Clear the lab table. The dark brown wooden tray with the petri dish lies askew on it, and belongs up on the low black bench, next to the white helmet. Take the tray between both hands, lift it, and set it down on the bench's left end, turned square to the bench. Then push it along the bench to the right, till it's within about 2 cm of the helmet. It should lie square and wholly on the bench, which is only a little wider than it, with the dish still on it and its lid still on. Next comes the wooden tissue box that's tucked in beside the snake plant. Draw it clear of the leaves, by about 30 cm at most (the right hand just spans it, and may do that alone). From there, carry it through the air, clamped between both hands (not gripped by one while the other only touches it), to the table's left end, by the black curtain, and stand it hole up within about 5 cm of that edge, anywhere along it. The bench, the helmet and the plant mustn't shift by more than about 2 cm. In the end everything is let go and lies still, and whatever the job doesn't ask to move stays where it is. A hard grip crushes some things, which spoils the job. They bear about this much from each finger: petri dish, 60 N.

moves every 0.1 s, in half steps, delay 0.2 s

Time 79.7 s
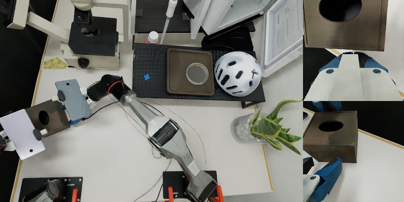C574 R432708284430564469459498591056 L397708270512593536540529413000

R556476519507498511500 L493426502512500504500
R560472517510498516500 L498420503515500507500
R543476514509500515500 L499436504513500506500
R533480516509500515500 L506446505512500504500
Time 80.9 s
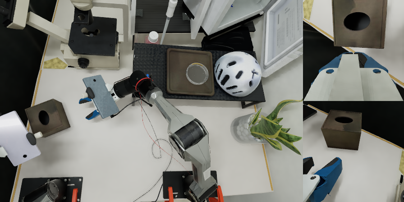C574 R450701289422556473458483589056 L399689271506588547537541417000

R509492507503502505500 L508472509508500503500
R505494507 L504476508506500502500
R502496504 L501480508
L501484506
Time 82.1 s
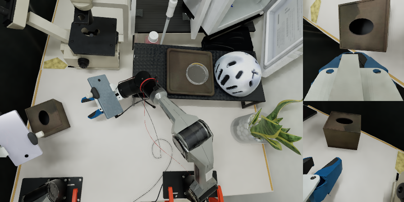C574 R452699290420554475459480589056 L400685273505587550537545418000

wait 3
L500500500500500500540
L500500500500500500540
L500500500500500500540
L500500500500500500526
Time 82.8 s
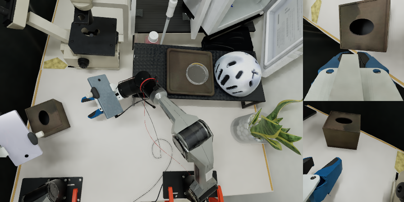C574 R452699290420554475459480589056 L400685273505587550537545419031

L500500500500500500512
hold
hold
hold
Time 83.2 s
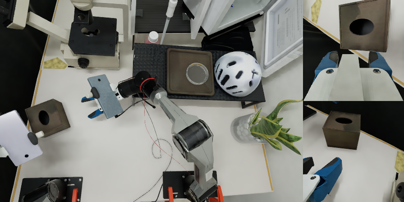C574 R452699290420554475459480589056 L400685273505587550537545419056

hold
hold
hold
hold
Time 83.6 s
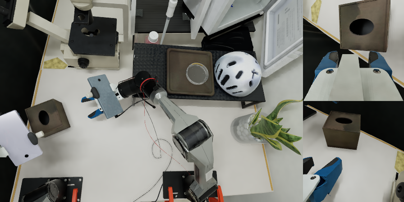C574 R452699290420554475459480589056 L400685273505587550537545419056

hold
hold
hold
hold
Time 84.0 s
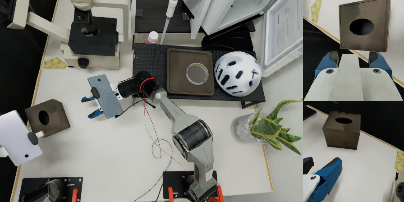C574 R452699290420554475459480589056 L400685273505587550537545419056

hold
hold
hold
hold
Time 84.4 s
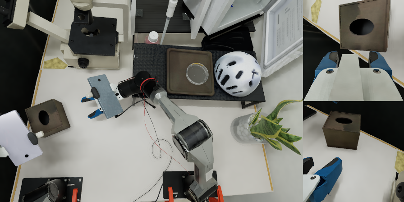C574 R452699290420554475459480589056 L400685273505587550537545419056

done
